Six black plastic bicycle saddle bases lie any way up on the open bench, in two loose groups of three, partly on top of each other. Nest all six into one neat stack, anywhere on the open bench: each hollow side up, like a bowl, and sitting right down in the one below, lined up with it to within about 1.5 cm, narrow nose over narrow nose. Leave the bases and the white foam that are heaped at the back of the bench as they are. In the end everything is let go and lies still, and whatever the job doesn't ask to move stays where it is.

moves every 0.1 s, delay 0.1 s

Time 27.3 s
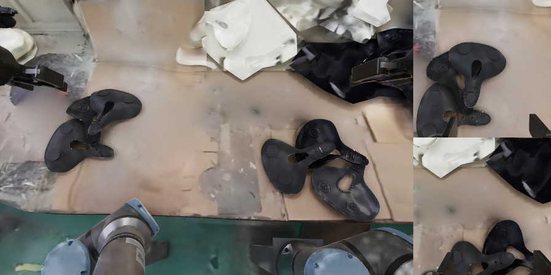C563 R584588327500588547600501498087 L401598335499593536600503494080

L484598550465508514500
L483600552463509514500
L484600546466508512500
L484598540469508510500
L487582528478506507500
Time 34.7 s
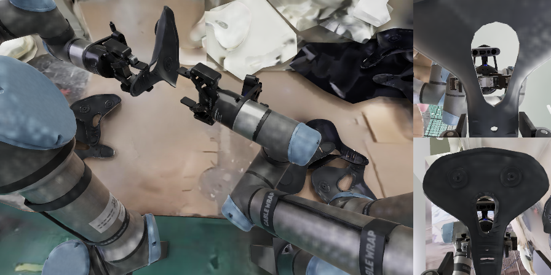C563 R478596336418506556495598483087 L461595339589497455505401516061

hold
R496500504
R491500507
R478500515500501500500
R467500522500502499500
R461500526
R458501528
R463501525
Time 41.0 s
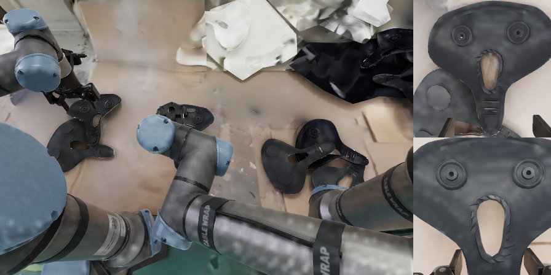C563 R472661326501593537600500498071 L382650355486599492597515520086

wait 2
R505504500501501501490
R509508501
R518518501502501502490
R526526502503500502490
R531534502504500503490
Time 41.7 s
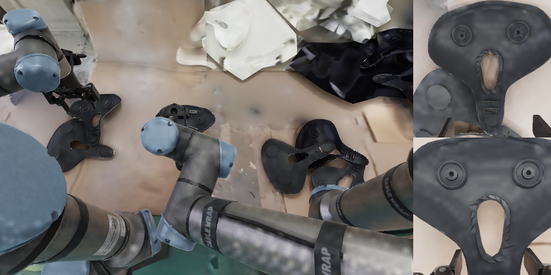C563 R474663326500593538600501497071 L382650355487599492597515520086

R533539502504500503490
R526540503503500502490
R520539503
R512535503
R507530502
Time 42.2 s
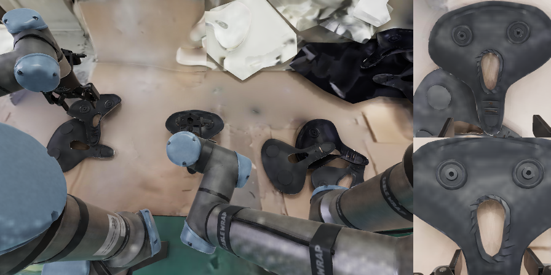C563 R482674327497591541600504497071 L382650355486599492597515520086

R504523502
R502517501
R501512501
R501507500
R501504500
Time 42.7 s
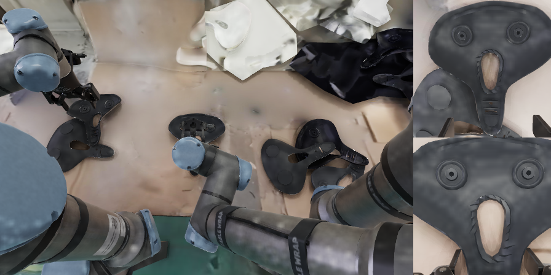C563 R483680327497591541600504497071 L382650355486599492597515520086

R501503500
R501503500
R501502500
R501502500
R501502500
R501502500
R501502500
R501502500
R501502500
R501502500
R501502500500500500515 L499508499
R501502500500500500515 L498516499
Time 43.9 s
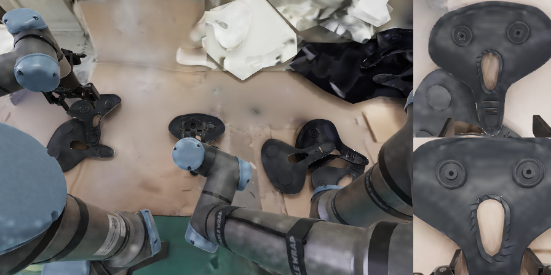C563 R483681327497591541600504497071 L382650355486599492597515520086

R501502499500500500515 L495534497499500499500
R502501499500500500515 L493550495
R502495496500500499515 L491558494498499498500
R501487493 L491562493
R505471487499499498500 L493555494
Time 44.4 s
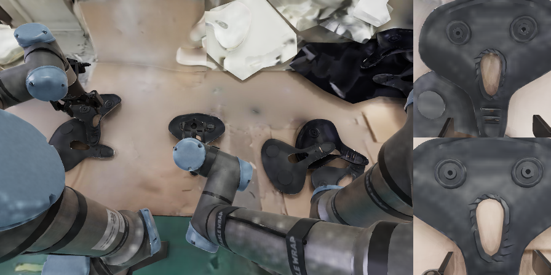C563 R483681327497591542600505497086 L381661354487599491597514520086

R508458482499497498500 L494546495
R523454483497490493500 L496534496
R538454485495482489500 L497525497
R560460490491471482500 L498516498
R577466495488463477500 L498509499
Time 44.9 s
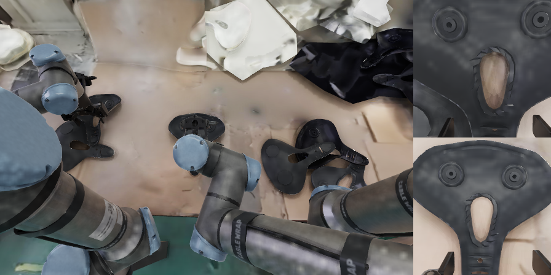C563 R488670323499592539600499504086 L379674353488599490597514520086

R590471499485457475500 L499505499
R597474501483453474500 L499502499
R586478501485458478500
R572482501487464482500
R549487500491475488500
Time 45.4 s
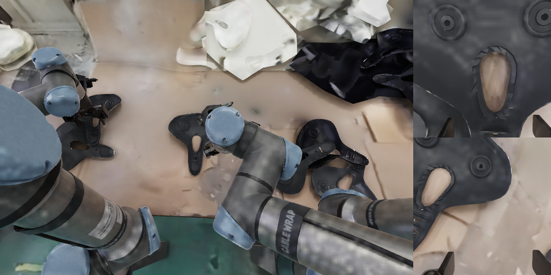C563 R513661322508596527586479546086 L379675352488599490597514520086

R530492500494485492500
R516495500496492496500
R508497500498496498500
R503498500
R501498500
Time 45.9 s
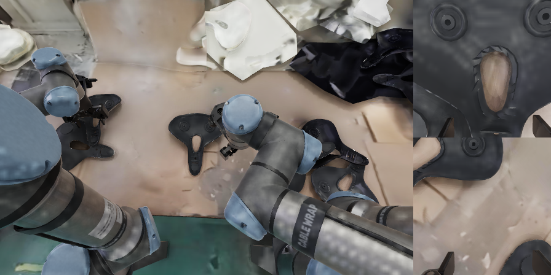C563 R523659322512597523576476561086 L379676352488599490597514520086

hold
hold
hold
hold
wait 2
R509499500498496498500 L500500500500500500460
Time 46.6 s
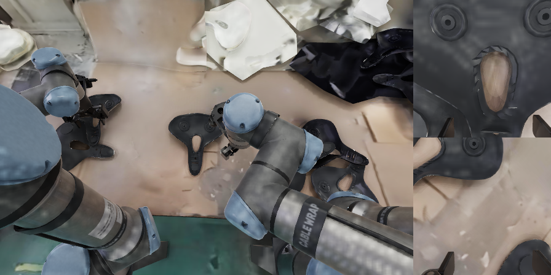C563 R523658322512597522575476562086 L379675352488599490597514520086

R517497500496492496500 L500501500500500500460
R539492501491481492500 L500501500500500500460
R558487502487471488500
R577482503482462486500 L500501500500500500460
R589479503478455484500 L500501500500500500460
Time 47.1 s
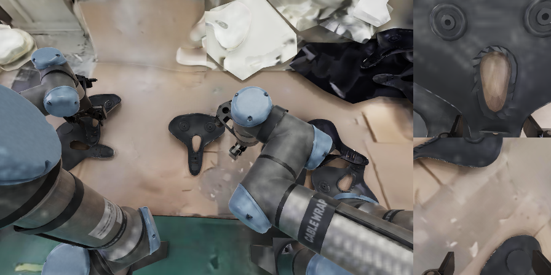C563 R531657323515597518565476572086 L379675352488599490597514521069

R597477503475451485500 L500495500500500500460
R601476503473449486500 L500489500500500500460
R603476502472449487500 L501472500
R603477502471449489500 L501455500
R594488501473456491500 L516447497501501500490
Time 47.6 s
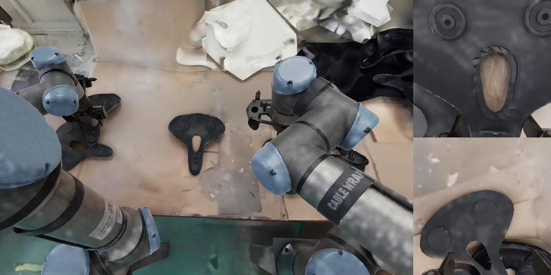C563 R559650324525597504518492598086 L379673352488599490597513520069

R584498500476462493500 L530444492501503501490
R563508499483473495500 L556456485503505501490
R546516498488482497500 L577468478504506501490
R528514498493490498500 L594480473504507501490
R516512499496494499500 L604489469505508501490
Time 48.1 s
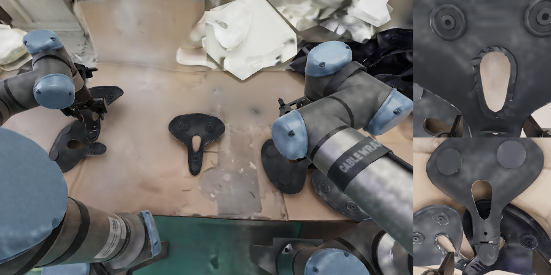C563 R582649324532594493483513598086 L390659349487599492597514518069

R509508499498497500500 L609493467505508502490
R505505499 L611495466505509502490
R503503499 L612496466505509502490
R502502499 L613496465505509502490
L613496465505509502490
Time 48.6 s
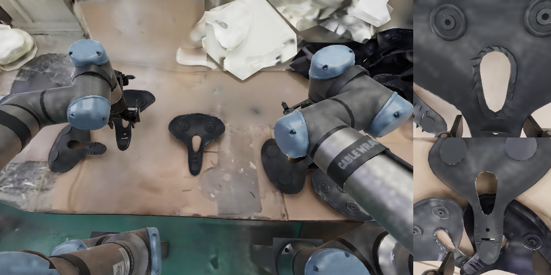C563 R585651323532594492479515597086 L423657340485599498598515510069

L613496465505509502490
L611496466505508503490
L609496466505508503490
L593497471504507502490
L577497477504506502490
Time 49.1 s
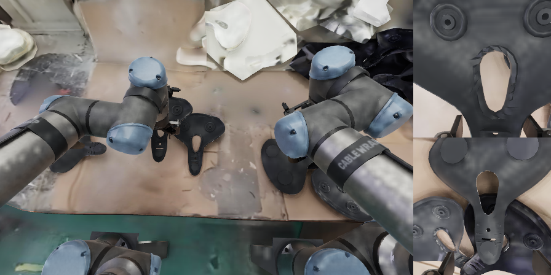C563 R585652323532594492479516597086 L456656329483598504599517502069

L552498484502504501490
L532498490
L517498495
L508498498
L504499499
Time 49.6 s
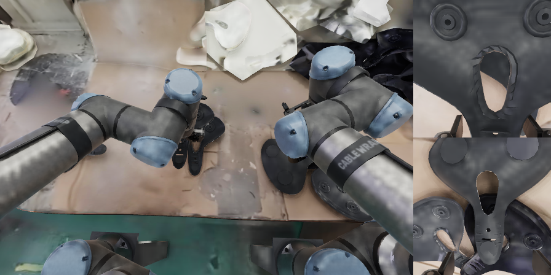C563 R585652323532594492479516597086 L471656324482598507598518498069

hold
hold
hold
hold
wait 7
L505505500
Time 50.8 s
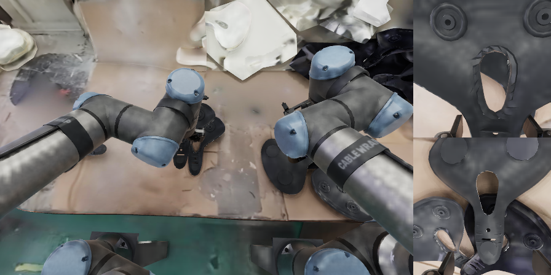C563 R585652323532594492479516597086 L472656324482598507598518498069

L511511501
L522523502
L532535502501499500490
L532542503
L530546503
L521544502
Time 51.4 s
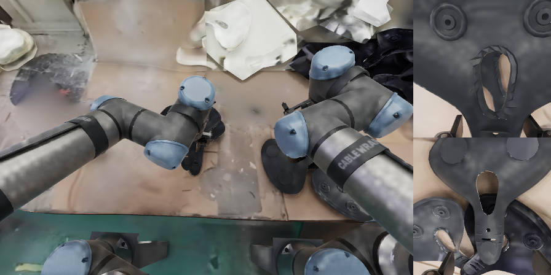C563 R585652323532594492479516597086 L478663325482598508598518499069

L513540502
L507531501
L503523501
L501515500
L501509500
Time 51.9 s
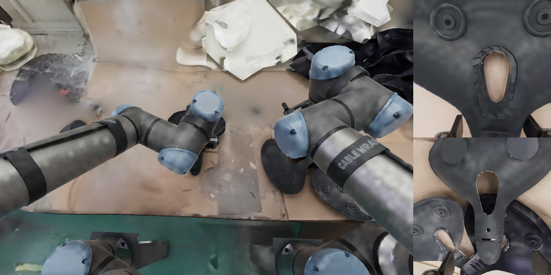C563 R585652323532594492479516597086 L482673326482598508598518499069

L501505500
L501503500
hold
hold
hold
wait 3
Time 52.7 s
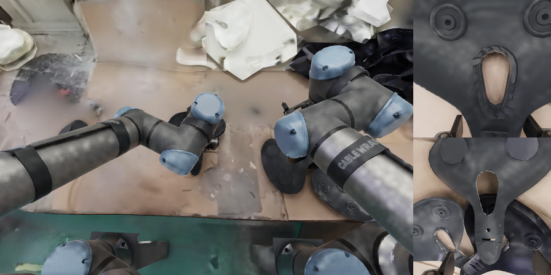C563 R585652323532594492479516597086 L482675326482598508598518499069

hold
R502508500500500500494 L500499500500500500517
R505516499500500500494 L500499500500500500517
R511534497500500500494 L500499500500500500517
R516551496 L500499500500500500517
R520559495 L501493500500500500517
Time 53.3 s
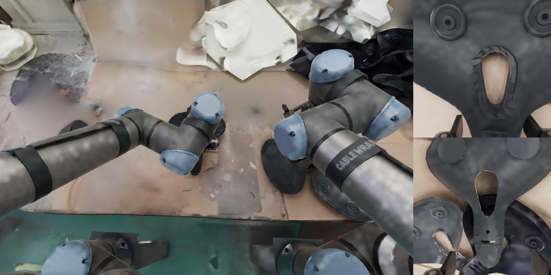C563 R586655323532594492479515597081 L482675325482598508598518499077

R521563494 L502487499
R519555494 L505471498
R516547495 L507458497
R512535496 L511441495
R509526497 L513428494
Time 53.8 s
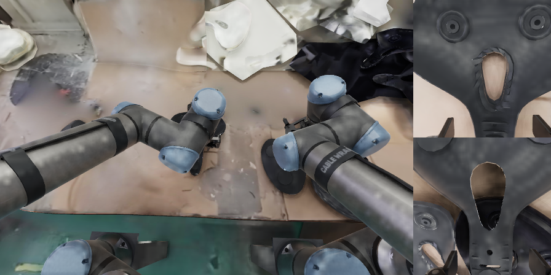C563 R591672322532594492479515597080 L483669325482598508598518499086

R506517498 L514420493
R504510498 L515415492
R502506499 L513426493
R502503499 L511438493
R501502499 L507458495
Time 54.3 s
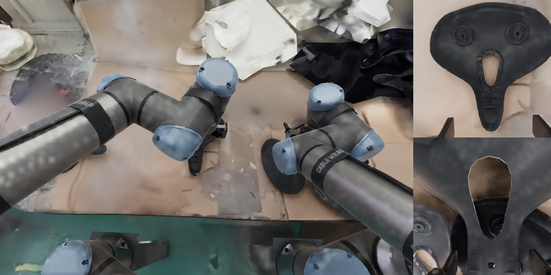C563 R593676321532594492479515597080 L487647324482598508598518499086

L504474497
L502486498
L501494499
L501497499
hold
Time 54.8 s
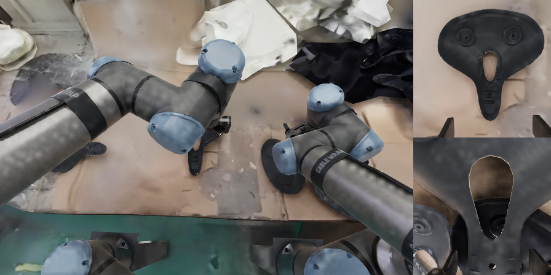C563 R593677321532594492479515597080 L489638323482598508598518499086

hold
hold
hold
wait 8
R500500500501500500460
R500500501501500500460
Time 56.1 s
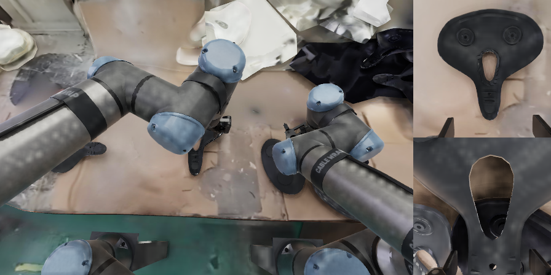C563 R593677321532594492479516597080 L489638322482598508598518499086

R500500501501500500460
hold
R500501500500500500460
R500501500500500500460
R500496501497500499460 L502497500504497497500
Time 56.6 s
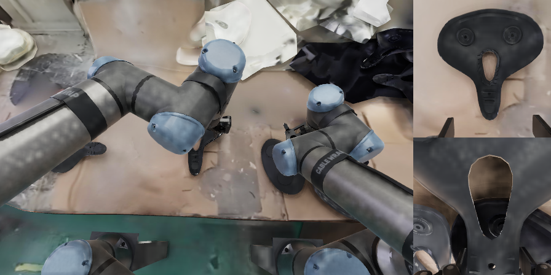C563 R593677321532594492479515597061 L489638322482598508598518499086

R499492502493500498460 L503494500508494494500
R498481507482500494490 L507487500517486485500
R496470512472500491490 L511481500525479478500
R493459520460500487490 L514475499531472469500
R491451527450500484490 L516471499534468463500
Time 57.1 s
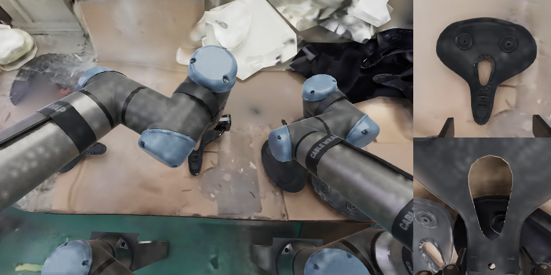C563 R593673323536591481480527594061 L490636322490598518599508510086

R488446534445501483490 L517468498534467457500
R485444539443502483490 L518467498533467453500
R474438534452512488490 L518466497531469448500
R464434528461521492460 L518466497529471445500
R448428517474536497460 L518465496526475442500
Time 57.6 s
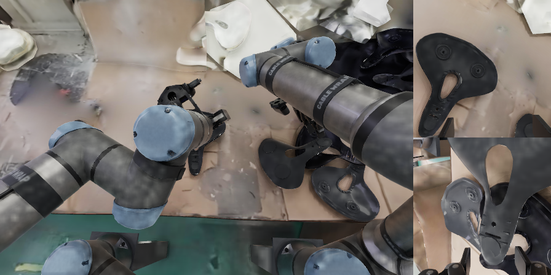C563 R589658332547563438490574567050 L496627322520583552583458536086

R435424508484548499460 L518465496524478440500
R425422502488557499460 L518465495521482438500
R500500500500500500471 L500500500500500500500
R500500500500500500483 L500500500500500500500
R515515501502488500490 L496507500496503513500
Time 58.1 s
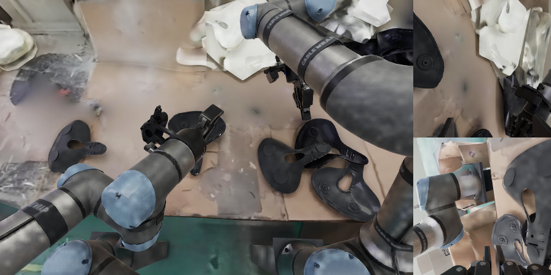C563 R573640335519549415514584552006 L501619322543551574538415536086

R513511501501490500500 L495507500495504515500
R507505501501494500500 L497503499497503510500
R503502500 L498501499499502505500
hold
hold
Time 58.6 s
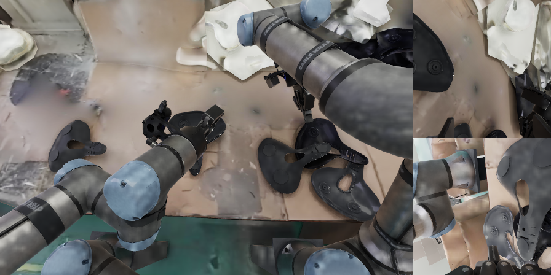C563 R577643335527551418509583554000 L500621323539558571549421538086

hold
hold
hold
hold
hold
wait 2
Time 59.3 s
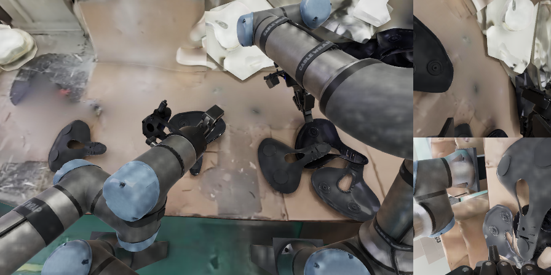C563 R577643335527551418509583555000 L500620322539558571550421537086

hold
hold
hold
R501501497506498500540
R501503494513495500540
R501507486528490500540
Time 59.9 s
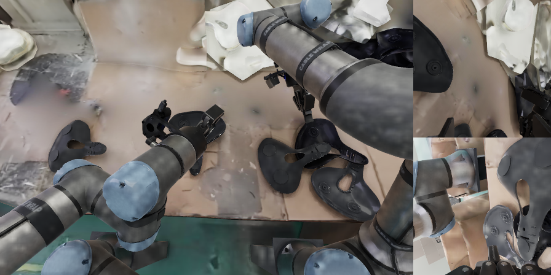C563 R577643335527552419509583556000 L500620322539558571549421537086

R501511479541484500540
R501514474553480500540
R500516470561478501540
R504522472559479501540
R507527474555481502540
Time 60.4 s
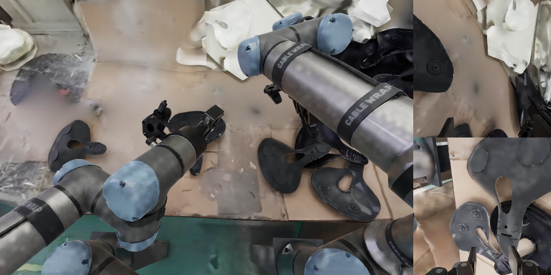C563 R577646328538579453497552585042 L500621322539558571549421537086

R510530481541486502536
R512532487528490501525
R510524492516494501509
R507517496508497500500
R504510498504499500500
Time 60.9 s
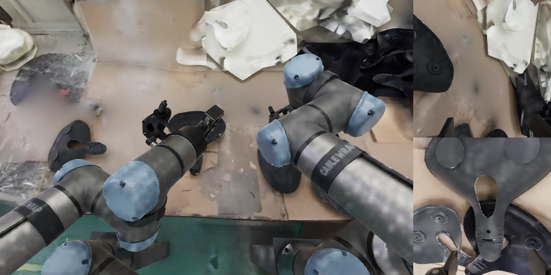C563 R579654323541591493484515598080 L500621322539558571549421537086

R502505499
R501503499
hold
hold
hold
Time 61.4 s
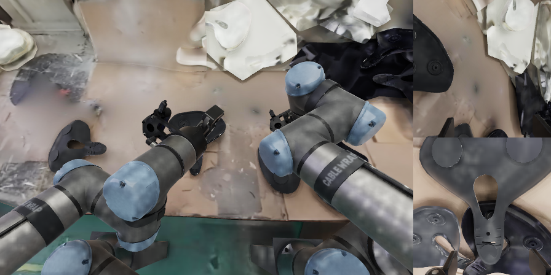C563 R580656322541591496483512598080 L500621322539558571549421537086

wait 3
R503506500
R506513500
R514530499
R521545498500499499500
R525552498
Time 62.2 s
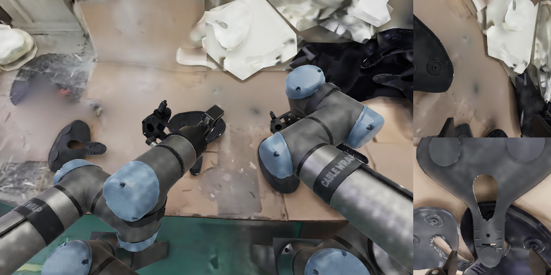C563 R581659322541591496483512598080 L500620322539558571549421537086

R527555497
R524549497
R520541497
R515531498
R511523498
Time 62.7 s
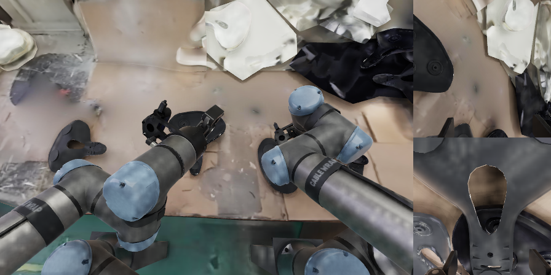C563 R588673322542591497483512598080 L500620322539558571549421537086

R507514499
R505509499
R503505500
R502503500
hold
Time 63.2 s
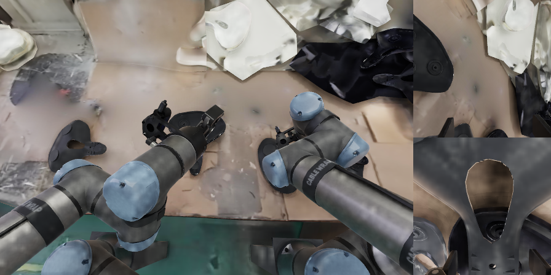C563 R590678321542591497483512598080 L500620322539558571549421537086

hold
hold
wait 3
R500500500500500500460
R500500500500500500460
R500500500500500500460
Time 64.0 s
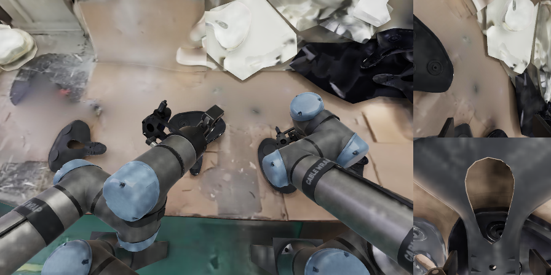C563 R591678321542591496483512598080 L500620322539558571549421537086

hold
R500500500500500500460 L500499500
R500500500500500500460
R499496499498500498460
R497492499496501496460
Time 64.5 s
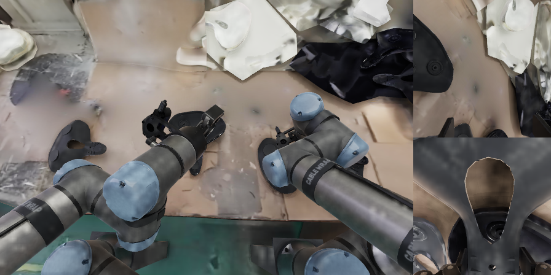C563 R591678321542591496483512598061 L500620322539558571549421537086

R492480496490505491490
R487469495484509486490
R478457491476517481490
R470447489469524477490
R462442488463531477490
